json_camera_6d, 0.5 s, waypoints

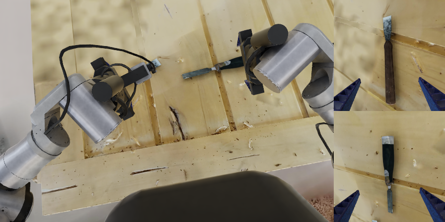R 221 -138 769, 5 -17 98, 26 96 15, 102. L -131 -74 754, 10 -26 96, 47 86 18, 102. Camera 805, 0 -33 -94
{"right": {"position": [0.221, -0.138, 0.769], "rotation": [0.966, -0.244, -0.088, 0.255, 0.955, 0.151], "gripper": 0.102}, "left": {"position": [-0.131, -0.074, 0.754], "rotation": [0.878, -0.432, -0.205, 0.468, 0.865, 0.183], "gripper": 0.102}}

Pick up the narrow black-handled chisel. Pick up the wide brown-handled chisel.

{"done": true}
